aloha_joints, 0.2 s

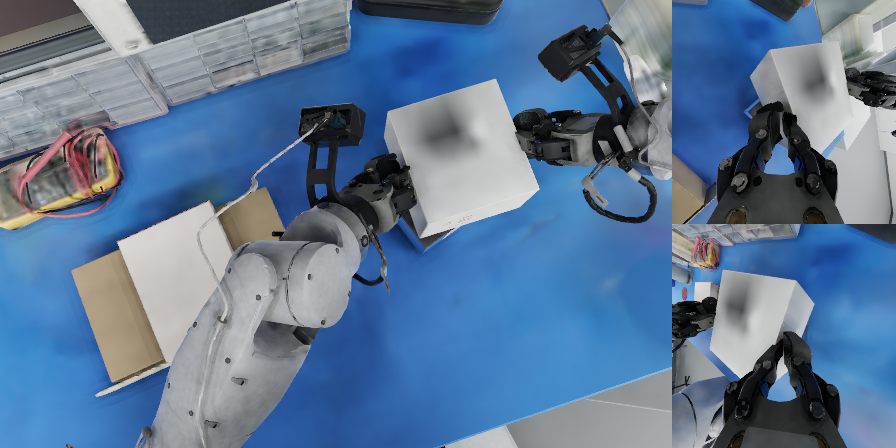R joints -120 28 89 -108 33 -16 8, 420 -289 154, 48 55 -69, 32 -84 -45, 0. L joints 60 -88 -44 -97 43 29 -51, 417 -142 151, 43 -67 -61, -37 -74 56, 0. Camera 230 0 887, 20 -6 -98, -30 -95 0
[1.044, -1.534, -0.773, -1.700, 0.746, 0.500, -0.896, 0.00, -2.092, 0.494, 1.546, -1.889, 0.570, -0.286, 0.133, 0.00]

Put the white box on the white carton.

[1.051, -1.540, -0.770, -1.714, 0.738, 0.488, -0.888, 0.00, -2.095, 0.492, 1.557, -1.908, 0.573, -0.296, 0.131, 0.00]
